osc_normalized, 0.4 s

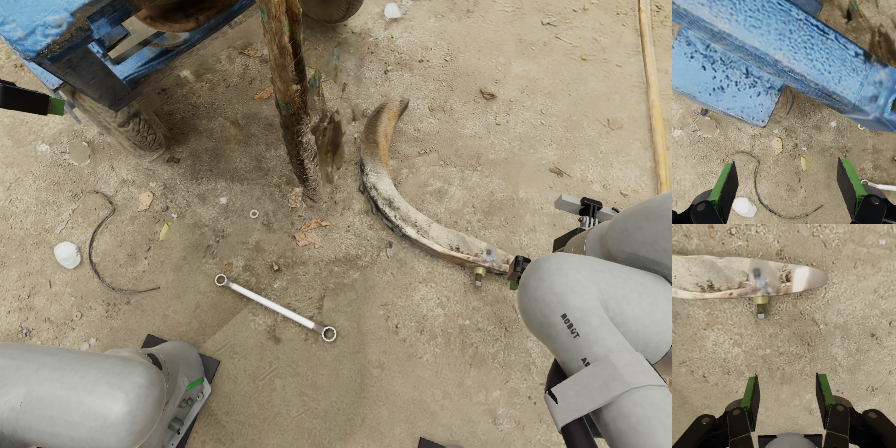R 374 -298 191, -1 -1 -100, 2 -100 1, 54. L 348 521 391, 48 0 -88, 2 -100 1, 88. Camera 164 -6 838, 31 10 -95, 33 -95 0

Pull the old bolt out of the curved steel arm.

[0.052, 0.088, -0.256, -0.008, 0.166, 0.005, -0.08, 0.000, 0.000, 0.000, 0.000, 0.000, 0.000, -1.00]
